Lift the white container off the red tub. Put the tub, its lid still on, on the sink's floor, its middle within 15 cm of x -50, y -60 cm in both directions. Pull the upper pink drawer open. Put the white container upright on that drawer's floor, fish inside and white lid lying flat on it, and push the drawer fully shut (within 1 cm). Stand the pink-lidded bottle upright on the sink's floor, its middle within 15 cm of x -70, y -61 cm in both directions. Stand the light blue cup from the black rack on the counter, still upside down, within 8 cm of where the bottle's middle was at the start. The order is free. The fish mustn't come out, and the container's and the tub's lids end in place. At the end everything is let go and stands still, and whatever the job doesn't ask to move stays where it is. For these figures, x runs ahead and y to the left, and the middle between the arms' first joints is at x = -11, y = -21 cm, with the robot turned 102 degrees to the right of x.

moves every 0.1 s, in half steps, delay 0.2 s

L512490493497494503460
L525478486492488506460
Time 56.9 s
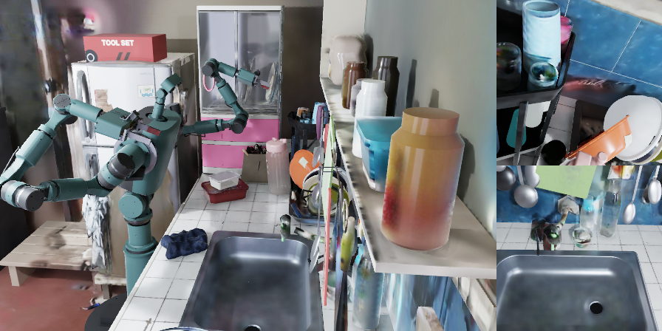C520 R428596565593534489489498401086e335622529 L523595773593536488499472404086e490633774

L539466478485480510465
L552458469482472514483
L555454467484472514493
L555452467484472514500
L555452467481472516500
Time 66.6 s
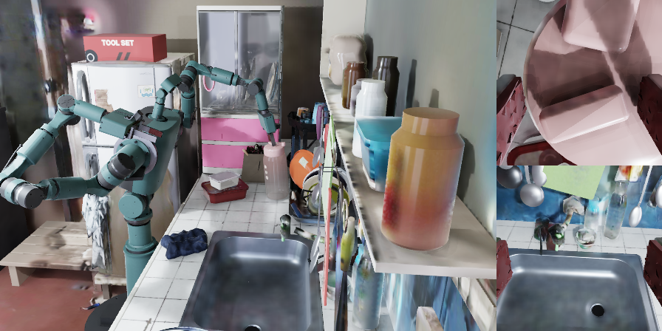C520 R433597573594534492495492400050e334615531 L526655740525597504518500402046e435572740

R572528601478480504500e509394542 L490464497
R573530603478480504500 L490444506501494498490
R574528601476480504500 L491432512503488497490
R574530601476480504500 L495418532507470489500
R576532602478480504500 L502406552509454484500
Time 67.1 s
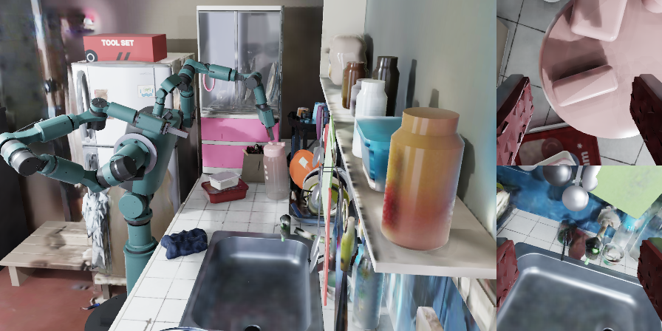C520 R453604599594535503513473405048e337590546 L524644741526596506522501402037e432571740

R574532601476480506500 L504398561512448480500
R573532603476478504500 L503396565514444481500
R574532601476478504500 L505394566514444481500
R574532601476480504500 L504396568512446480500
R574532601476480504500 L503408559511452484500
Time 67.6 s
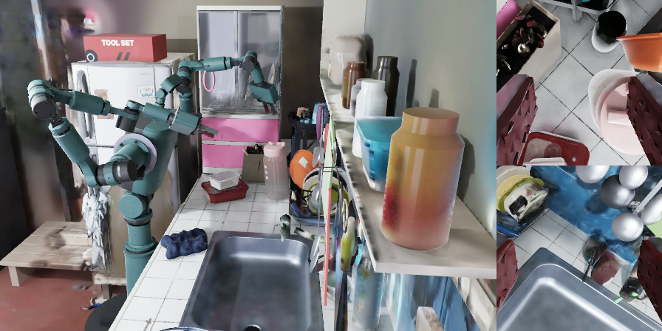C520 R473611628591540514532455417048e352562576 L525616757533589532568502426036e431572738

R574532601474478503500 L502420552510456486500
R573532603478480504500 L502446538507470491500
R573532605478480504500 L502464523504482495500
R568534608486482505500 L501484511501490496500
R561536610496484505500 L501498502
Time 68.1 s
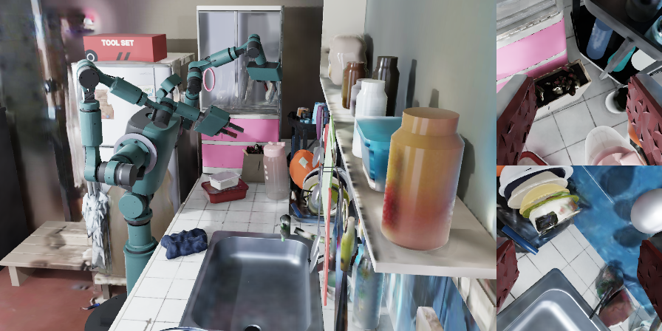C520 R494619656586546521548440435048e378553602 L525597769529582549589497454036e440574742

R552536614509488507500
R546536618517492507500
R538540620528496510500
R529542622539500511500
R520542624547502511500
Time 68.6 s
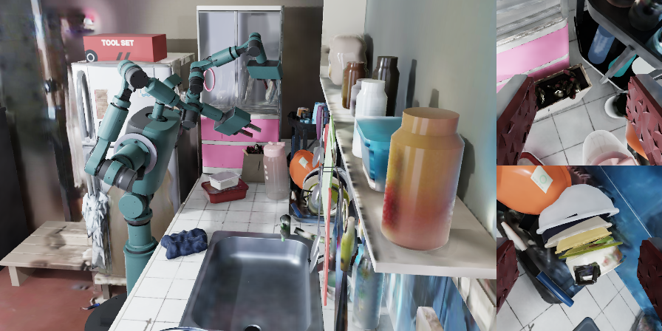C520 R508628688581547535557452434048e409558614 L525596770528582550589496455036e441574743

R516542625553504512500
R514538609546504513500
R509534596541504511500
R506524568529504508500
R502518546519502505500
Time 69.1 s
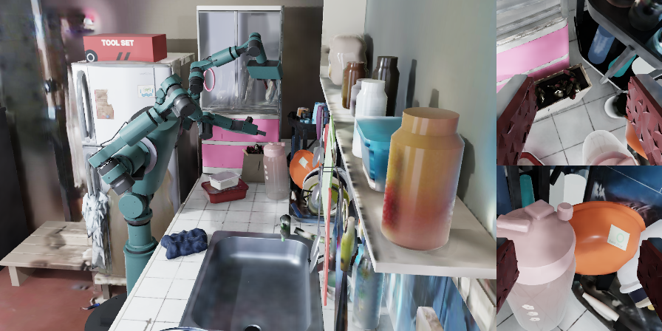C520 R513637718578536551557492418048e438573618 L525596770528582550589496455036e441574743

R502508521510500503500
R499504504
R500500500
hold
hold
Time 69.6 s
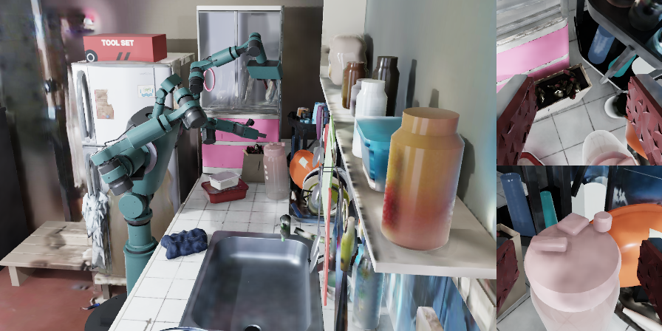C520 R513640724578534553556500417048e447583622 L525596770528582550589496455036e441574743

R510510515501494498500
R521520531501488498500
R533532546500482500500
R541538561502478499500
R532536548502484499500
R522530533500490500500
R518524524500494500500
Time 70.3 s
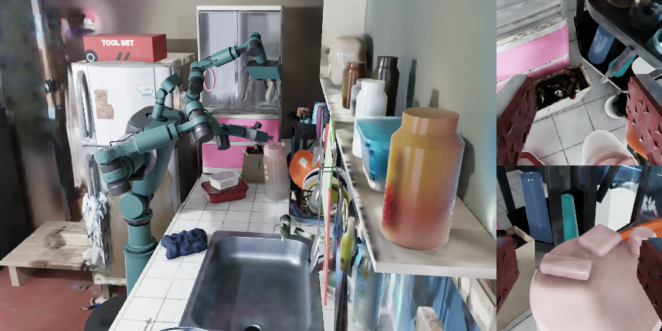C520 R522647736570531565568500427048e454594623 L525596770528582550589496455036e441574743

R516524519
R512524516
R511524513
R506514508
R501504502
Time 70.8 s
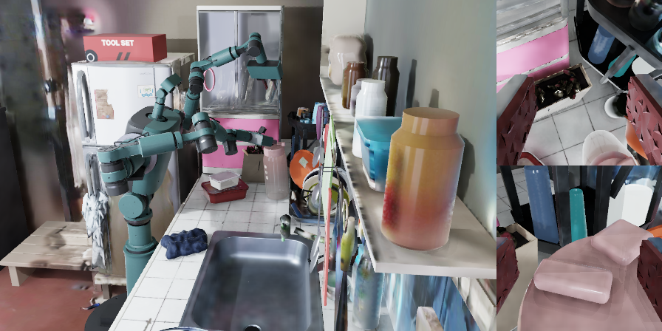C520 R526653741568531566570500428048e458603626 L525596770528582550589496455036e441574743

hold
hold
hold
R496502499500498500460
R492504500500498500460
R496502499500500500468
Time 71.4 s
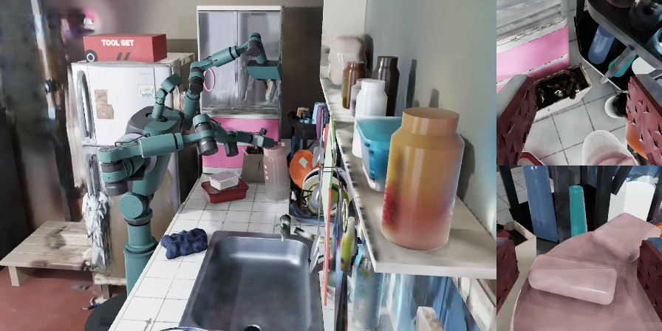C520 R526653741567531567571500429033e458605627 L525596770528582550589496455036e441574743

R500500500500500500469
R500500500500500500469
R500500500500500500469
R500480500
R499460502
R485444479500504500490
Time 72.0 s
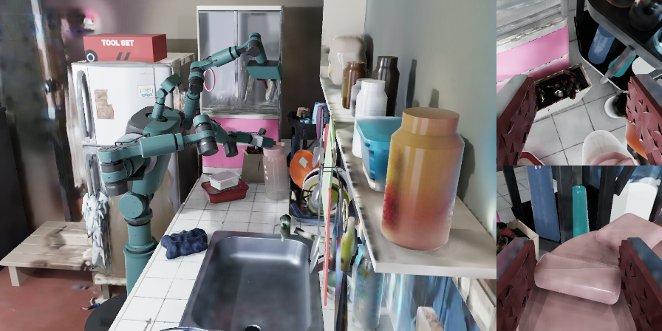C520 R525653741567532567571500429032e457602625 L525596770528582550589496455036e441574743

R468436456
R451444429500508500490
R438458408501512498490
R436466402501510498490
R440466401500512500490
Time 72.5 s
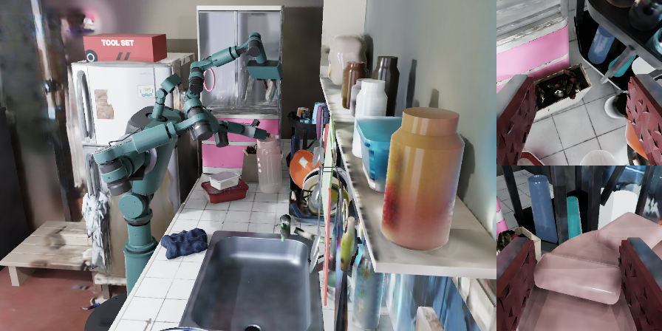C520 R514640727570532563567501425032e451586616 L525596770528582550589496455036e442574743

R449476393500516500490 L506506502507494498463
R456484386501516498490 L510512501512486493463
R470496382501518498490 L517524498518478488479
R481504379498522499490 L526532497525470484500
R490514379498524499490 L528534497529468483500
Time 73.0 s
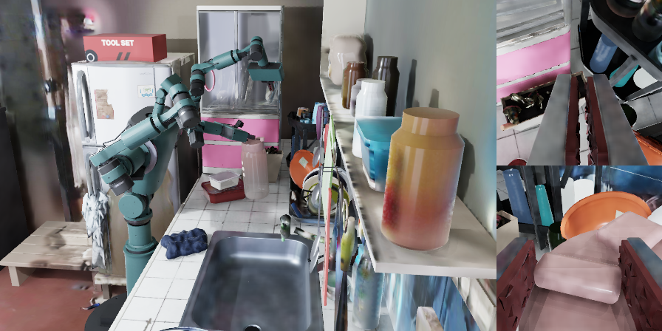C520 R500635697579532553555501417032e443573598 L527599770527576559594494465000e445579740

R498518379501524498490 L528538497529466483500
R500522378500524500490 L528548504526464480500
R500520378500526500490 L529558508522466479500
R500520380500526500490 L526572520515466475500
R500522380500524500490 L524588527510466472500
